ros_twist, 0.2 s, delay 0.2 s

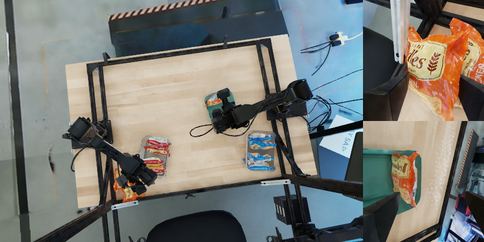R 46 -153 187, 62 16 -77, 75 17 64, 79. L -277 326 69, -49 31 -81, 83 46 -32, 53. Camera -209 74 1448, 15 -2 -99, -15 -99 0

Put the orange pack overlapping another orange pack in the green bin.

right_twist: {linear: {x: 0.000, y: 0.000, z: 0.000}, angular: {x: 0.00, y: 0.00, z: 0.00}}
right_gripper: {position: 0.080}
left_twist: {linear: {x: 0.006, y: 0.003, z: -0.004}, angular: {x: 0.01, y: -0.03, z: 0.01}}
left_gripper: {position: 0.000}
